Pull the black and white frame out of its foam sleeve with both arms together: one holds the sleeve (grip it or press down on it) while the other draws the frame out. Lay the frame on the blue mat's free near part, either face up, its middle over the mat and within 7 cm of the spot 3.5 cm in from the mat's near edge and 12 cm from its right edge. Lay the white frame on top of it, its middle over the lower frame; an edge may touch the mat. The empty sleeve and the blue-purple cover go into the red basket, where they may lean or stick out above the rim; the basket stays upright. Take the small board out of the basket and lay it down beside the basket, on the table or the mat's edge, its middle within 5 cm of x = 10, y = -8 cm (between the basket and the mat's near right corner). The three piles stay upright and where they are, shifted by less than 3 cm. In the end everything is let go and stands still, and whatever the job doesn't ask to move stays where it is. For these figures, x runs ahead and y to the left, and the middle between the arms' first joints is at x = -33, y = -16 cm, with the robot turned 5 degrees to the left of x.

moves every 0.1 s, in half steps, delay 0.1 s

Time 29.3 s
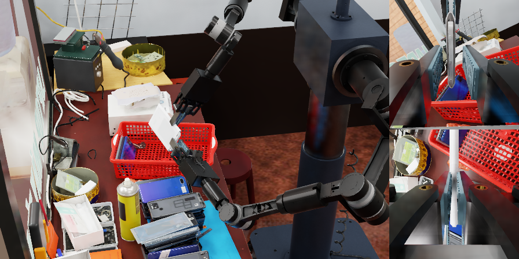C534 R483783686447585502578547541005 L485792672456493590577548541022

hold
L498498500500502500479
L498498500500502500479
L500498500500500500488
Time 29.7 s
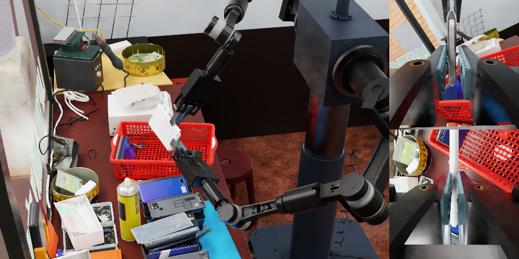C534 R483783686447585502578547541005 L485792672457493590578548541009

hold
hold
hold
hold
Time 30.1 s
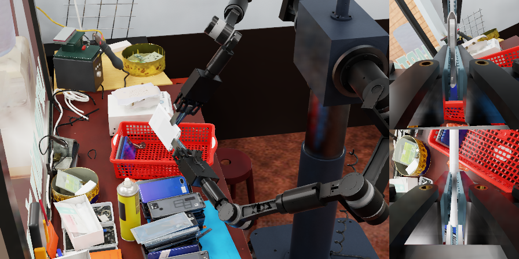C534 R483783686447585502578547541005 L485792673457493590578548541005

hold
R499498504 L503500492
R496498510 L507502485
R493498515 L514504468
R491500517 L521504457
R490500521 L523504447
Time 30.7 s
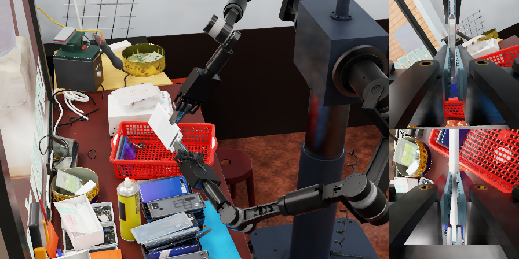C534 R482783688447585502578548541005 L488792667457493590578548541005

R490498521 L526504444
R491498519 L528504444
R490498521 L526506442
R490498521 L526506444
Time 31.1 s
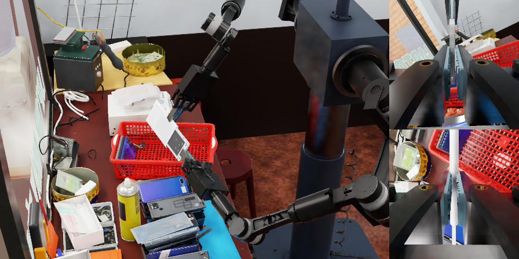C534 R481783692447585502578547541005 L493793657457493590578548541005

R488498520 L526506444
R488500520 L526506442
R490500521 L526506442
R495504519498492500495 L533510447492504511500
